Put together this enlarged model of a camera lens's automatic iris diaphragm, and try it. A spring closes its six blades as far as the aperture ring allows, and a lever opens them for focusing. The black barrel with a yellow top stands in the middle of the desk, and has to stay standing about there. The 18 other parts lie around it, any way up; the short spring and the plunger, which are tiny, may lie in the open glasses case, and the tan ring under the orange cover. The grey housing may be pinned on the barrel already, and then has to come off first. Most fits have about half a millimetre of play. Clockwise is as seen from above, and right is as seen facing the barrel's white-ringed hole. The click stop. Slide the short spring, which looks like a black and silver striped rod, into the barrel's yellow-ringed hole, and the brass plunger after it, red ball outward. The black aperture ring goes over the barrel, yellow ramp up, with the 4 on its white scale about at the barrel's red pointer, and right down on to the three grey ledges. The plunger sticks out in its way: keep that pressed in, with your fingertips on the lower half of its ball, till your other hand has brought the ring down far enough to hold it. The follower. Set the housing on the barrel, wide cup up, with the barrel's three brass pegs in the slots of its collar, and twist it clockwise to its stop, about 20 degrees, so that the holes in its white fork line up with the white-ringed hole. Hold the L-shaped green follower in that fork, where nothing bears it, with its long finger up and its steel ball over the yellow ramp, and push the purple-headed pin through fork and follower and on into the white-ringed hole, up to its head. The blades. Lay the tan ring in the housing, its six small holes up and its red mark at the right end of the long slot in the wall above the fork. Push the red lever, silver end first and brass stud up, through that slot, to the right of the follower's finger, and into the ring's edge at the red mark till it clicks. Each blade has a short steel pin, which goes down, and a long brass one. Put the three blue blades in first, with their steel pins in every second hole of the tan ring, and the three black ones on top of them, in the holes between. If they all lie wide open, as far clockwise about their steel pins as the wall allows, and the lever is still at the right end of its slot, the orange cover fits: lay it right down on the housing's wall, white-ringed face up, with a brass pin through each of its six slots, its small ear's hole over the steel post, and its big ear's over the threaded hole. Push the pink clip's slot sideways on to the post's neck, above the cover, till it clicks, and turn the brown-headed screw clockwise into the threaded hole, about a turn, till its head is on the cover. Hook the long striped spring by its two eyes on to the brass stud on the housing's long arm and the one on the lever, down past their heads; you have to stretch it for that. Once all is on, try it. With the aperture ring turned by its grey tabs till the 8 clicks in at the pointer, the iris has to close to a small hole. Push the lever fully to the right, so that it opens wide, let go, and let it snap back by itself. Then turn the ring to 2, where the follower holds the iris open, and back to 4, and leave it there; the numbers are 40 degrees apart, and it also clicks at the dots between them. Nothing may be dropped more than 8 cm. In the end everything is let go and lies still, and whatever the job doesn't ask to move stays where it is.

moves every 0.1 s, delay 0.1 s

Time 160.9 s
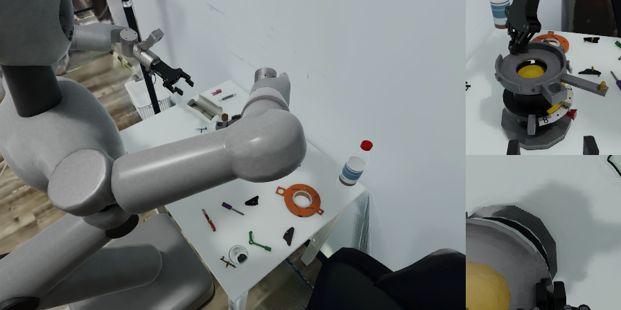C551 R521680424504594535600499493006e508587328 L459659452578531446444500417050e336614464

R500499502
R500500502
R501501502
R500501502
R500499502
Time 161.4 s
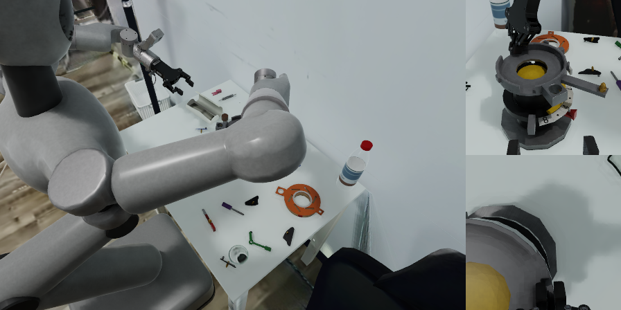C551 R521681424504594535600499493006e508587329 L459659452578531446444500417050e336614464

R501498502
R501498502
R500498502
R500498502
R501498502
R501498502
R500498502
R500498502
R501498502
R501498502
R500498502
R500500502
R500502501501500501495
R500503501
R500504500
R500506500501499501495
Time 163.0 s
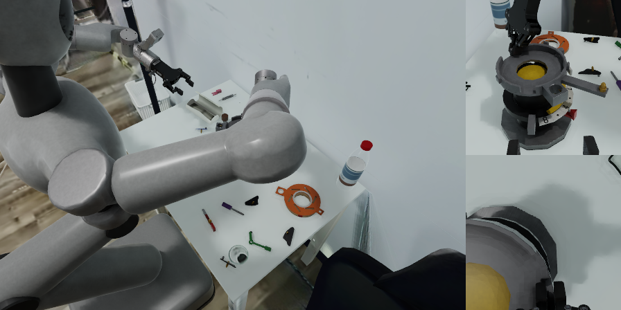C551 R521682424503593536600499493006e508587328 L459659452578531447444500417050e336614464

R500507499
R499506499
R499505498
R499505498
R499505498
R499505498
R499505498
R499505498
R499505498
R499505498
R499505498
R499505498
R499505498
R499505498
R499504499
R499504499
R499503500
R499502500
R499502500500501501495
R499501501
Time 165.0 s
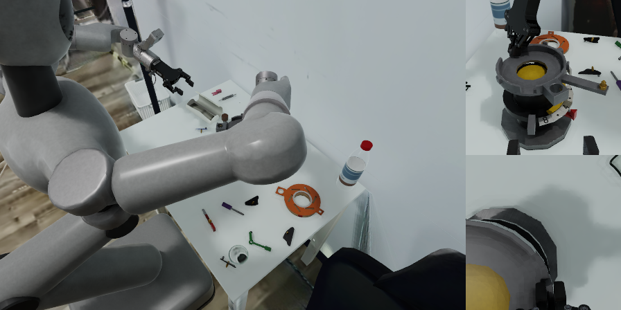C551 R521682425503593537600500494006e508588328 L459659452578531447444500417050e336614464

hold
R499500501
R499501501
R498501500
R498501500
R498501499
R499502499
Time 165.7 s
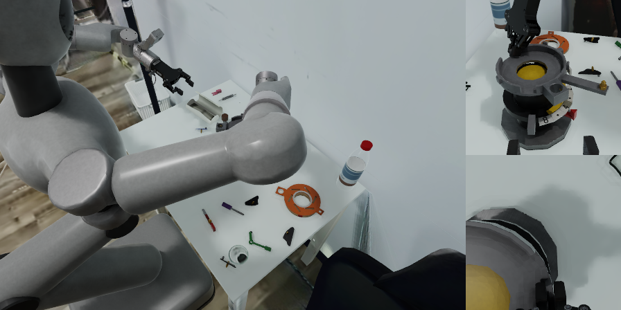C551 R521682425503593537600500493006e508588328 L459659452578531447444500417050e336614464

R499502499
R500502499
R501502499
R501502500
R501503501
R500503500
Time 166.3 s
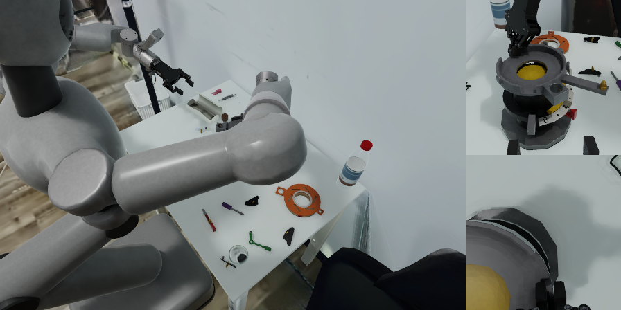C551 R521682425502593537600500494006e508588328 L459659452578531447444500417050e336614464

R499503500
R499504500
R499506500
R499506500
R499504499
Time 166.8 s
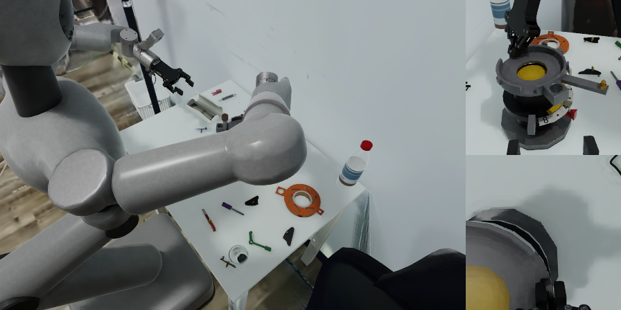C551 R522683425502593537600500493006e508588328 L459659452578531447444500417050e336614464

R499503499
R499502499
R499502499
R499502499
R499502499
R499502499
R499502500
R499502500
R499502500
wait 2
R499498499500501501494
R499495499
R499492499500501502494
R499490500500501503494
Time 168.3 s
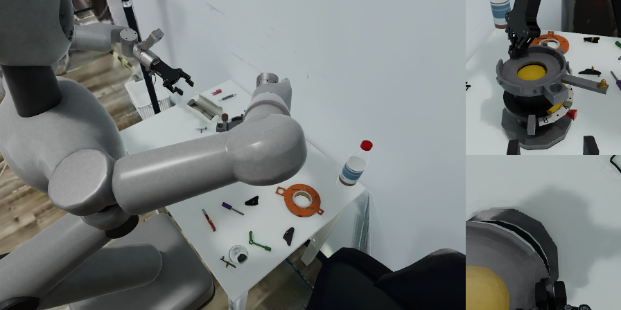C551 R522683424502593537600501492006e509588328 L459659452578531447444500417050e336614464

R500488501501501503495
R501487502501501503495
R501489503
R501492503
R501493503
